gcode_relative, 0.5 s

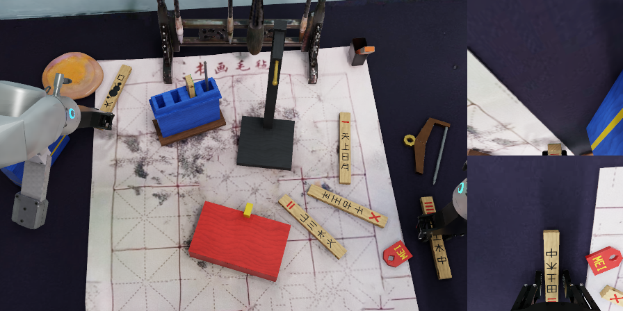R 372 -276 8, 0 1 -100, -1 100 1, 27. L 611 250 16, 48 -17 -86, 35 94 0, 17. Camera 164 52 808, 41 -3 -91, -6 -100 0

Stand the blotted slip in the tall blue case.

T1 G91 G1 X0.1 Y-0.8 Z38.2 A0.0 B-0.1 C-0.1 S29.2
T2 G91 G1 X-0.6 Y-6.0 Z39.5 A-2.5 B3.1 C3.2 S0.0
